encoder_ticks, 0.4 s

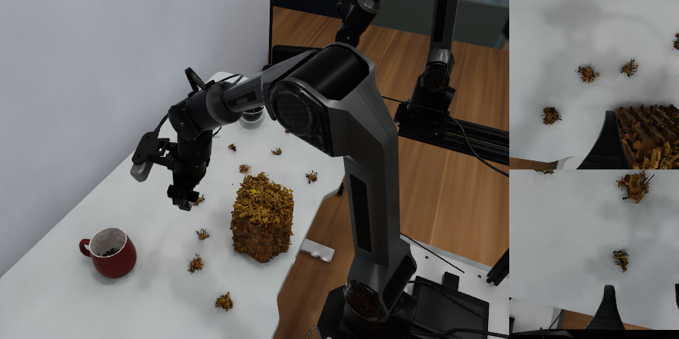R joints 2 106 -32 -7 19 -10, 258 -316 114, 8 -1 -100, 28 -96 3, 59. L joints -14 107 -65 1 40 -32, 374 217 215, 17 -6 -98, 27 -96 10, 58. Camera 39 618 780, 31 -64 -71, -90 -43 0
2067,3257,1683,1972,2270,1936,59,1884,3263,1304,2057,2506,1678,58

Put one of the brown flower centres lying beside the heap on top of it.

2072,3322,1676,1956,2225,1937,52,1849,3393,1248,2067,2462,1592,52
